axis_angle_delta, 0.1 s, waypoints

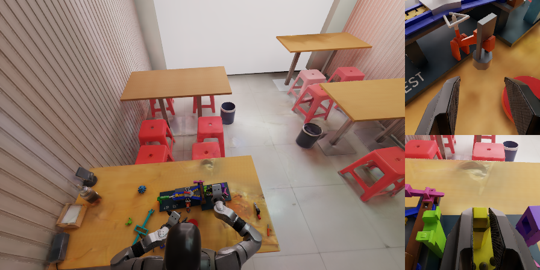R 379 -131 121, 93 7 -36, 7 -100 0, 13. L 248 54 65, 67 -55 -50, -63 -77 0, 41. Camera -74 -67 1085, 67 -2 -74, -6 -100 -3

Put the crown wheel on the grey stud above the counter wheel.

right position: 0.0 0.1 -0.8; rotation: -0.49 -0.02 0.87 0.4; gripper: 0.0
left position: 0.1 -0.1 0.0; rotation: 0.64 0.22 -0.74 0.3; gripper: 4.1
